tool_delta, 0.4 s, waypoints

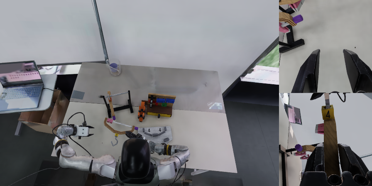R -78 991 307, -86 -25 44, 26 -97 -5, 18. L -286 986 313, 68 70 22, -2 32 -95, 31. Camera 1136, 0 86 51, 100 0 0

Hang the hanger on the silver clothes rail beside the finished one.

R482499501488484536482 L498499497502498499501
